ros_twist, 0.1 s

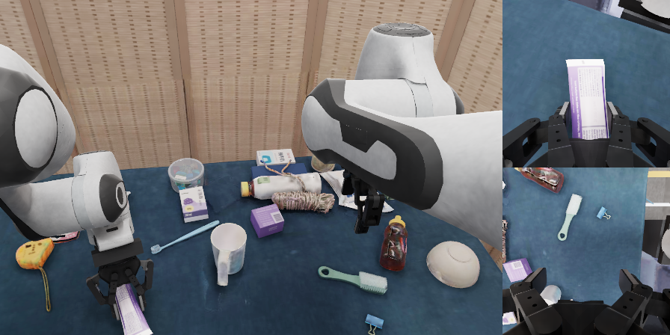R 335 -241 316, 0 0 -100, -100 -3 0, 85. L 314 196 56, -51 -15 -85, -40 91 8, 41. Camera -152 -30 850, 75 -4 -66, -5 -100 1

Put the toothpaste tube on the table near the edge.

right_twist: {linear: {x: 0.000, y: 0.000, z: 0.000}, angular: {x: 0.00, y: 0.00, z: 0.00}}
right_gripper: {position: 0.085}
left_twist: {linear: {x: -0.042, y: 0.017, z: -0.012}, angular: {x: 0.00, y: 0.04, z: 0.05}}
left_gripper: {position: 0.001}
